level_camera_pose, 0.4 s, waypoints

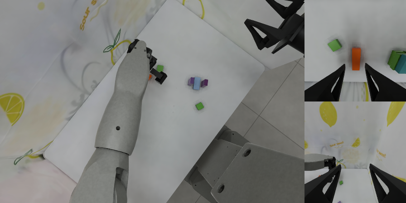R 253 403 242, -79 11 60, 60 0 80, 74. L -31 779 190, 3 100 -4, -59 -1 -81, 52. Camera 839, 0 100 7, 100 0 0
R563601310421511560560500580074 L492695297503600496441499419052

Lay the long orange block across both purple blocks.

R563601310421511560560500580075 L490697298500600499439500421053
